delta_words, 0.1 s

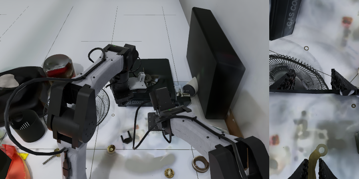R 97 656 457, -2 84 55, 100 1 2, 15. L -54 603 530, -4 99 15, 35 15 -93, 46. Camera 745, 0 72 70, 100 0 0

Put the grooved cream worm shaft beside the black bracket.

R left 37 down 28 near 6 tipnear 2 ccw 8 close 15 L right 7 up 3 away 43 tipaway 3 cw 10 open 1
